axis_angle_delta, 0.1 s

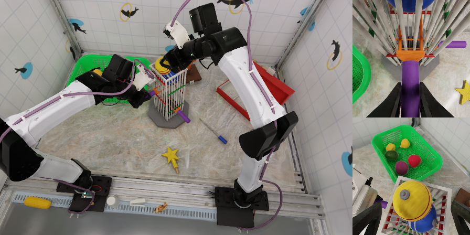R 371 6 355, 39 67 -63, 87 -50 1, 76. L 306 87 212, 45 -46 -76, -71 -70 0, 18. Camera -156 -47 829, 52 2 -85, 8 -100 2

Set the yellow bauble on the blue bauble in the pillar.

right position: -1.1 -2.1 0.4; rotation: -0.37 0.80 -0.47 5.0; gripper: 7.6
left position: 0.2 -0.1 -0.4; rotation: -0.71 -0.71 -0.02 1.2; gripper: 0.0
